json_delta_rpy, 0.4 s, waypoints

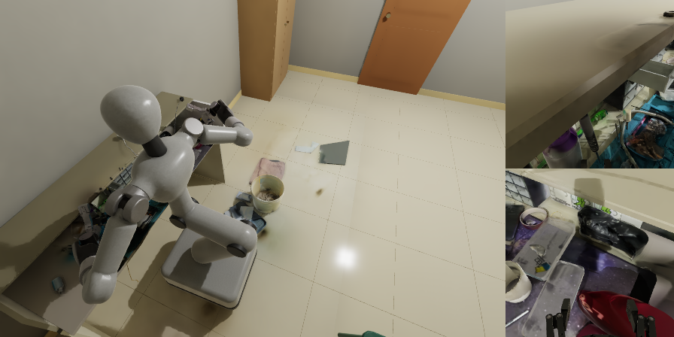R 257 -537 159, 71 38 -59, 48 -88 1, 69. L 433 177 42, 63 -64 -44, -73 -68 -6, 21. Camera -610 515 1236, 24 -61 -75, -93 -36 0

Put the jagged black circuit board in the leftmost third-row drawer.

{"left": {"position": {"x": 3.2, "y": -0.7, "z": -5.8}, "rotation": {"roll": 0.1, "pitch": 0.0, "yaw": -0.1}, "grip": 0.30}}
